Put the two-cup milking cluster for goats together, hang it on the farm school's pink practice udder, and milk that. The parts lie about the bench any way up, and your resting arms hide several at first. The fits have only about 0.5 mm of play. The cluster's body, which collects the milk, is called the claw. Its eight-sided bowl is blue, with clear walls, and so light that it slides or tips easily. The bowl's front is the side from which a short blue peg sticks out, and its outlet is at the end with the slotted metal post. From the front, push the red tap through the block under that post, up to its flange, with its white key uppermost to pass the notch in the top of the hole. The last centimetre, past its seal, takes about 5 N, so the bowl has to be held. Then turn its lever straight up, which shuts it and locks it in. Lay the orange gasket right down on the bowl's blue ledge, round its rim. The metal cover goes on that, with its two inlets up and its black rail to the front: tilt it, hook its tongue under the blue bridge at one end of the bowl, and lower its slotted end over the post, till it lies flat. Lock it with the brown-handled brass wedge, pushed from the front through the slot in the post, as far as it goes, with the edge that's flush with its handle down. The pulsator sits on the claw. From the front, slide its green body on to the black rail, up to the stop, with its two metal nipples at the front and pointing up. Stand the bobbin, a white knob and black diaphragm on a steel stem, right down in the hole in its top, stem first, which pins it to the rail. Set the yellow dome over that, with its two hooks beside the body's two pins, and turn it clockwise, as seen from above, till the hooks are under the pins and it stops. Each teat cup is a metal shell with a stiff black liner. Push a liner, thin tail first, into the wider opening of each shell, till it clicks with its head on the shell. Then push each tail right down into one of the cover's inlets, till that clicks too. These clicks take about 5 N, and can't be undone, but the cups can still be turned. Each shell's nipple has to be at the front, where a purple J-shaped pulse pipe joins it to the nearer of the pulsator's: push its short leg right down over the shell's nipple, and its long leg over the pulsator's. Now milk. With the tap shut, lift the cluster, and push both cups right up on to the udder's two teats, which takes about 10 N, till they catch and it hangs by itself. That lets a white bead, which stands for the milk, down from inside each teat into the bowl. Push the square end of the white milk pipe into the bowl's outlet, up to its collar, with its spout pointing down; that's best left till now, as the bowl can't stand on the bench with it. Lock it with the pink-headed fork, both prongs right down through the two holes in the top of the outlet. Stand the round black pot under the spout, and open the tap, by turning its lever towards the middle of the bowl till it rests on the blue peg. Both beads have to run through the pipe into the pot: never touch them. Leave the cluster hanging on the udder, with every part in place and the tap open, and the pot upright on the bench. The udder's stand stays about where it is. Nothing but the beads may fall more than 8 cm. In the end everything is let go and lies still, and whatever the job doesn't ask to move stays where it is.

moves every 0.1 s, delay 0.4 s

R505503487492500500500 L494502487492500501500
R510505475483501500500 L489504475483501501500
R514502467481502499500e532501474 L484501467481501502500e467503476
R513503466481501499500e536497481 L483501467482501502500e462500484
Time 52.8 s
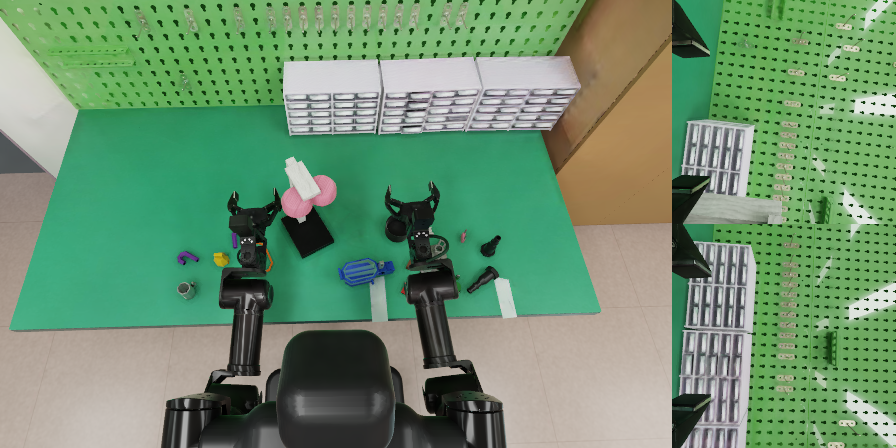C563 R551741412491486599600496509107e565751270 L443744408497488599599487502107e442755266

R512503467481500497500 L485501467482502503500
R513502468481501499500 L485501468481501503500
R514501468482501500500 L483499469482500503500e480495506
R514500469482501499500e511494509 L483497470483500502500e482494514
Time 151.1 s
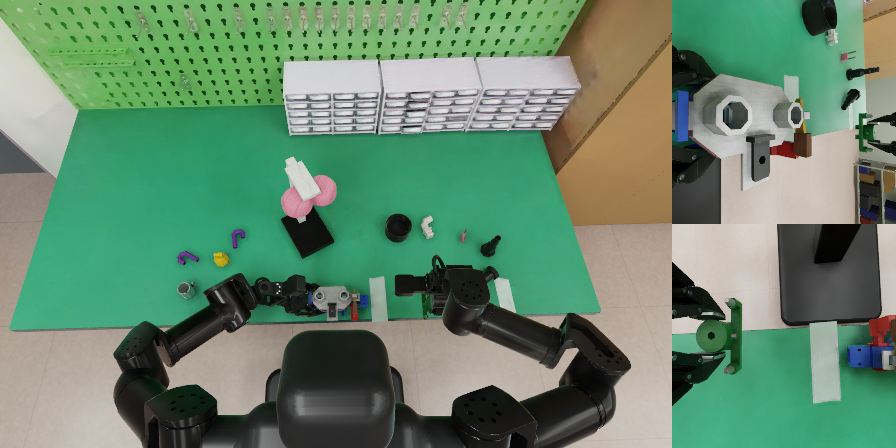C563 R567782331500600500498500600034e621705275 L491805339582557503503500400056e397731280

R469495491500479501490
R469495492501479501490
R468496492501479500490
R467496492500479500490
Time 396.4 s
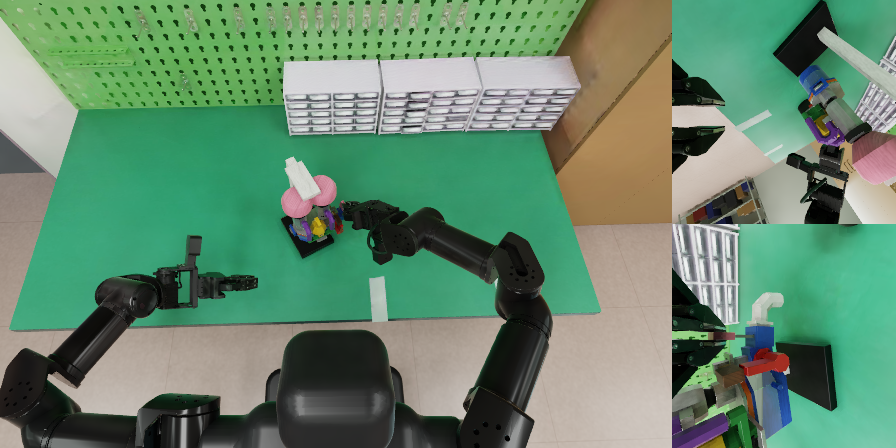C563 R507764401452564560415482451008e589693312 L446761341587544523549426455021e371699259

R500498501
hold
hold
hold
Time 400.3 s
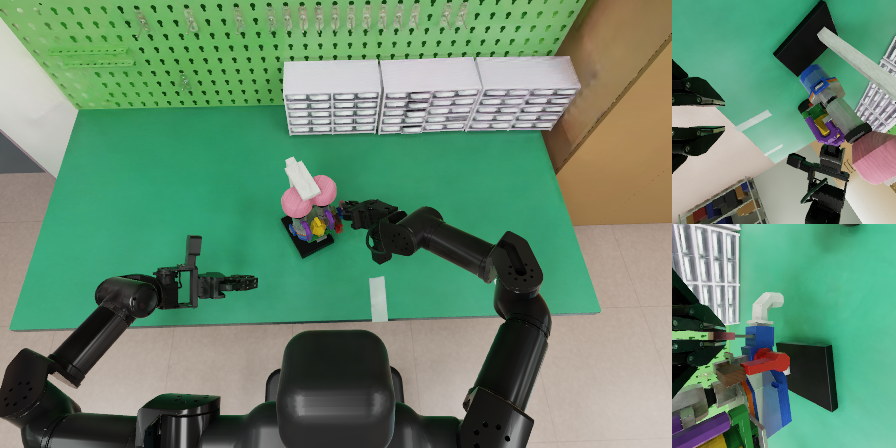C563 R506764401452564560415483451008e588693312 L446761341587544523549426455021e371699259

R500493505
R501494504
R501495503
R501497502
R500498501
hold
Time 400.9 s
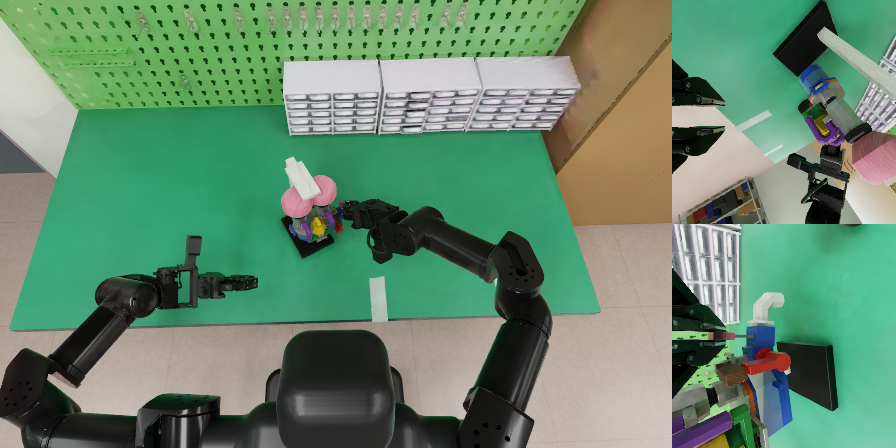C563 R506763401452564560415482450008e588693312 L446761341587544523549426455021e371699259

hold
hold
hold
R498501501499503499492
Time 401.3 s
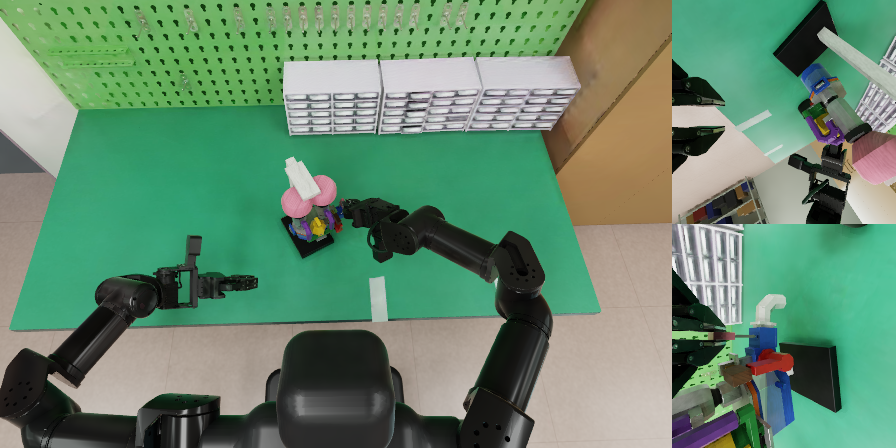C563 R507762402452563561415483450008e588693312 L446761341587544523549426455021e371699259

R496503503498505499492
R495504501500501499492
R498505499502497498492
R500506496501499500492
R500505495500503502492
R500506497498501502492
R498505499497497501492
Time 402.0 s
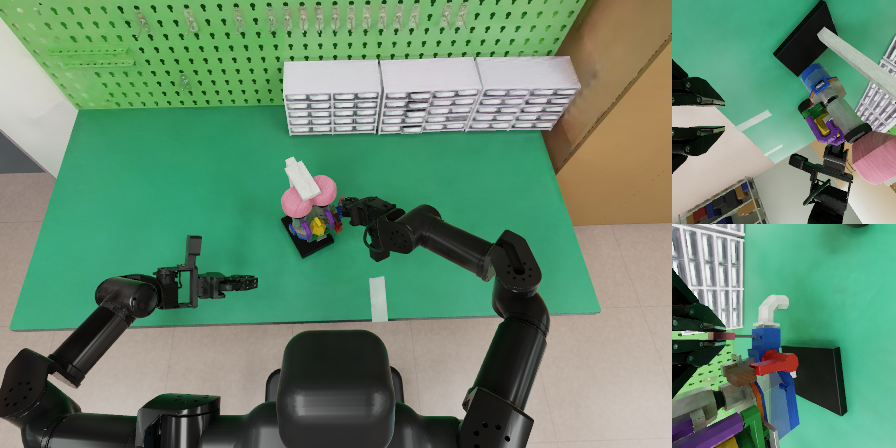C563 R506762403454563562413484453008e587693313 L446761341587544523549426455021e371699259

R500504502498500498492
R499503502500503497492
R499504499501501499492
R500504497502497501492
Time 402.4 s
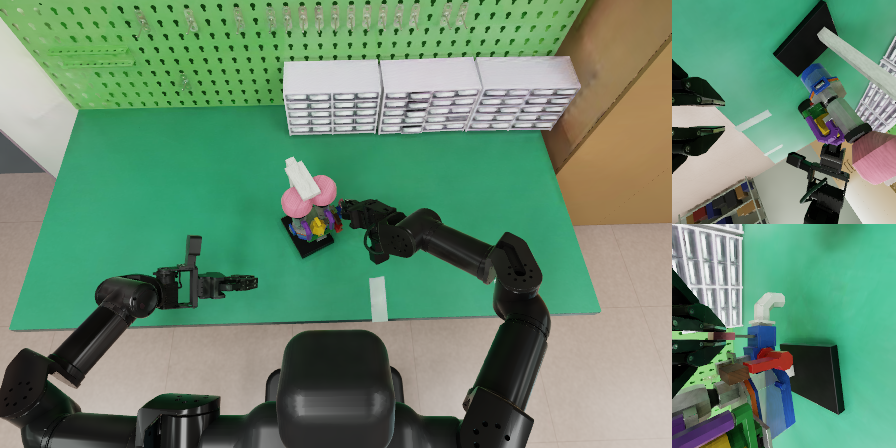C563 R506764402453563562414483452008e588694312 L446761341587544523549426455021e371699259

R502506496
R503505497
R501504498
R500503499
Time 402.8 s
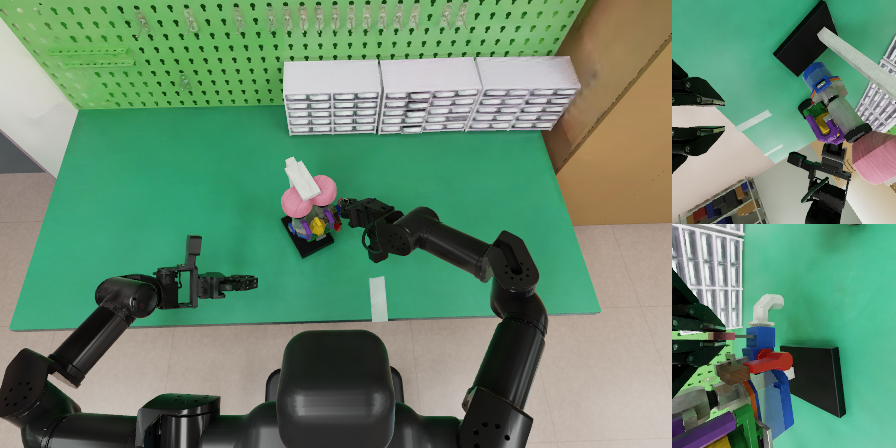C563 R505763403454563563413484453008e587694313 L446761341587544523549426455021e371699259

R500503499
R500503498
R501503499
R500502499
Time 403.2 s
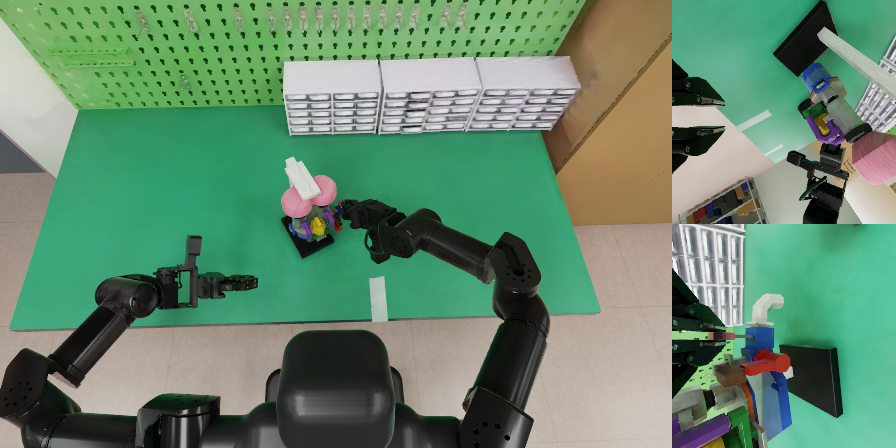C563 R506764402453562563414484451008e588694312 L446761341587544523549426455021e371699259

R500502499
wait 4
R500505500
R499508500
R498510499499501500492
R499513498
R500516497
R500518495497500498492
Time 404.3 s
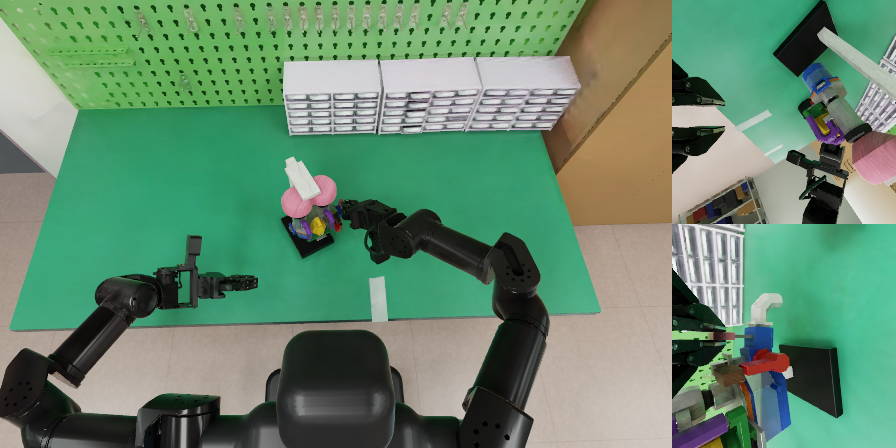C563 R505764402453562563414484451008e587694312 L446761341587544523549426455021e371699259

R500518493497500498492
R500520492497500498492
R500522492496500498492
R499523491496500498492
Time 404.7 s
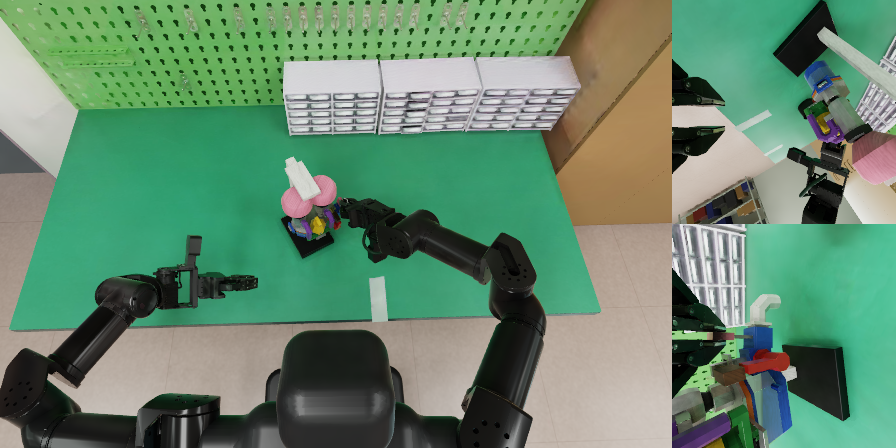C563 R505765404453560564414483452008e586695313 L446761341587544523549426455021e371699259

R500522490496499498492
R500522490496499498492
R500521489496499498492
R500521489496499498492
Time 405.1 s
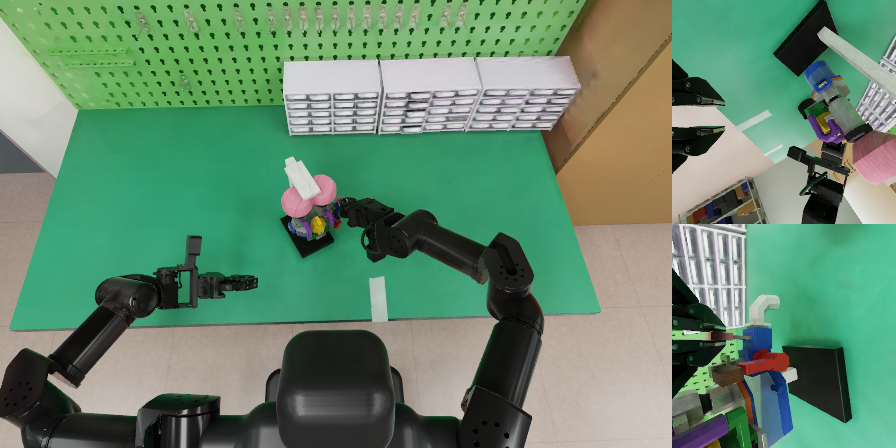C563 R504765405453560565413483453008e585696313 L446761341587544523549426455021e371699259

R500521489496499498492
R501521488496499498492
R501521488496499497492
R501521488496499497492
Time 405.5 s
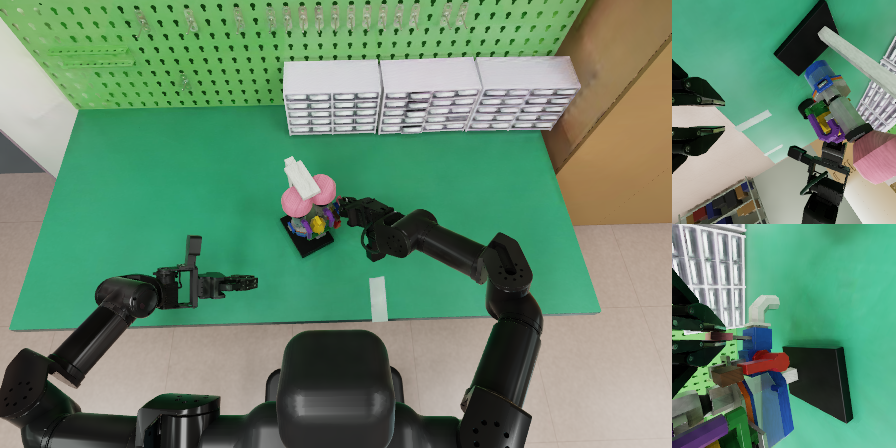C563 R504765405453560565413483453009e585696313 L446761341587544523549426455021e371699259

R501521488496499498492
R501521488496499498492
R501521488496499498492
R501521488496499497492
R501521488496499497492
R500500500500500500492
hold
R500501498
R500502498
R501498498
R502494499
R501494499
R500495501
R499495501
R499495501
R499495502
R499495502
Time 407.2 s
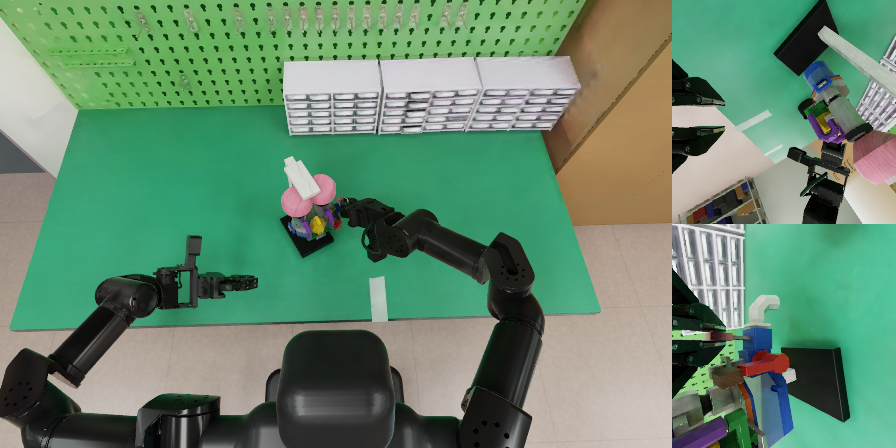C563 R505765405454561564413483453009e586696313 L446761341587544523549426455021e371699259

R499496502
R500497501
R500498501
hold
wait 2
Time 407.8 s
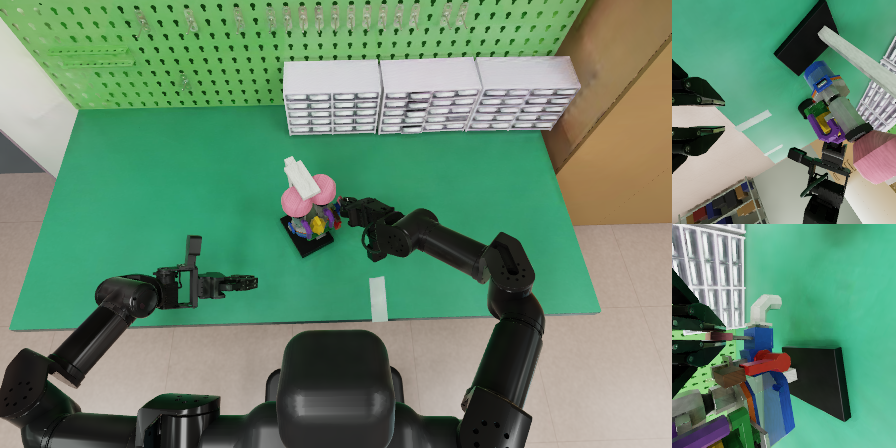C563 R505764405453561564413483453009e586695313 L446761341587544523549426455021e371699259

hold
R500501500501500497492
R500503500503500494492
R498504498503498497492
R496504495501496501492
R498505497498499501492
R500506500497502499492
R500506501499500498492
R500507499501497497492
